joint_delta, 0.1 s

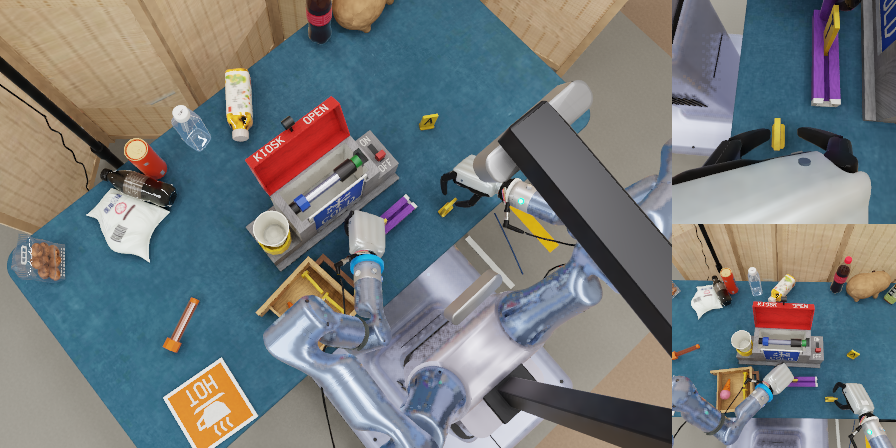R joints 2 -70 14 -124 -67 54 -30, 268 -230 90, -1 52 -86, 100 5 1, 28, tips -2 76 130, 0 127 136, -11 89 83, -29 88 79, -49 93 78. L joints -89 -97 5 -109 20 71 60, 332 -17 52, 1 0 -100, 64 -77 1, 21, tips 8 72 133, 10 117 139, 16 85 84, 33 86 78, 51 92 73. Camera 204 194 1292, 16 -15 -98, -66 -75 1

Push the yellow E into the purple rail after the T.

R488509494512477495520507t500501500i500499500r500500500 L500500500500500500500479t500500500i500500500r500500500l500500500
